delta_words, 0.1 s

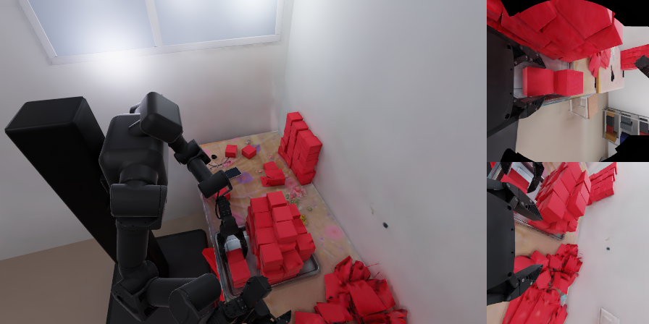R 119 852 260, 68 58 44, 55 -1 -84, 108. L -34 1024 455, 22 65 -73, -96 0 -29, 72. Camera 1056, 0 70 71, 100 0 0

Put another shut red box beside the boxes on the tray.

L left 5 up 14 away 15 open 7
